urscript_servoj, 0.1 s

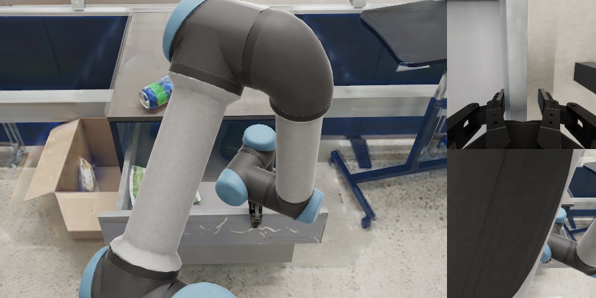R joints -211 -47 125 -169 -90 60, 470 -125 -149, 0 0 -100, -100 2 0, 42. Camera -283 -12 829, 72 -3 -69, -4 -100 0
servoj([-3.6825, -0.8144, 2.1889, -2.9435, -1.5726, 1.0488])
rq_move(128)

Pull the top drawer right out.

servoj([-3.7158, -0.8309, 2.2686, -3.0068, -1.5744, 1.0156])
rq_move(129)
